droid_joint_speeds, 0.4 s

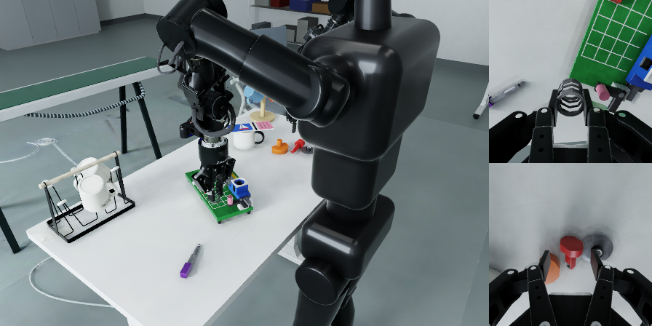R joints 94 -37 -59 77 -126 -2 31, 320 -362 65, 0 7 -100, -100 -1 0, 58. L joints -111 20 52 -102 6 -18 26, 289 182 111, 1 0 -100, -12 -99 0, 30. Camera -257 801 704, 50 -69 -52, -81 -59 0

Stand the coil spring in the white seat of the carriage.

[0.00, 0.00, 0.00, 0.00, 0.00, 0.00, 0.00, 0.33, -0.13, -0.39, -0.10, 0.15, -0.10, -0.16, -0.04, 1.00]
